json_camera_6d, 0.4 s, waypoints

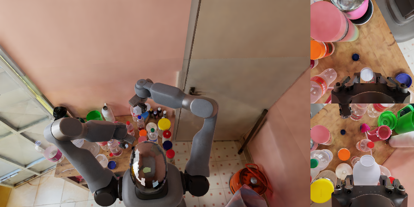R -110 45 1240, -15 43 89, -74 -65 19, 57. L -210 307 1303, 0 50 87, -41 79 -46, 30. Camera 1407, -2 -56 -83
{"right": {"position": [-0.110, 0.045, 1.240], "rotation": [-0.660, 0.628, -0.413, -0.736, -0.651, 0.187], "gripper": 0.057}, "left": {"position": [-0.210, 0.307, 1.303], "rotation": [0.913, 0.355, -0.203, -0.409, 0.790, -0.456], "gripper": 0.030}}

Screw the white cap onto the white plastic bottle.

{"right": {"position": [-0.110, 0.045, 1.239], "rotation": [-0.661, 0.626, -0.413, -0.735, -0.652, 0.187], "gripper": 0.038}, "left": {"position": [-0.181, 0.176, 1.202], "rotation": [0.969, 0.106, -0.225, -0.148, 0.973, -0.176], "gripper": 0.012}}
